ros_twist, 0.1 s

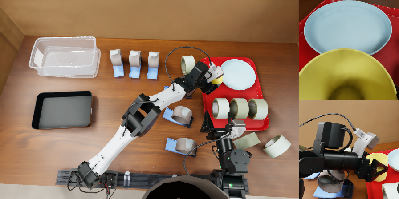R 244 -234 210, 100 9 -2, 8 -97 -22, 93. L 475 -280 70, 40 -78 -47, -89 -45 -1, 74. Camera 0 13 908, 39 2 -92, 5 -100 0

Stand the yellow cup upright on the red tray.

right_twist: {linear: {x: 0.000, y: 0.000, z: 0.000}, angular: {x: 0.00, y: 0.00, z: 0.00}}
right_gripper: {position: 0.093}
left_twist: {linear: {x: 0.000, y: 0.000, z: 0.000}, angular: {x: 0.00, y: 0.00, z: 0.00}}
left_gripper: {position: 0.093}
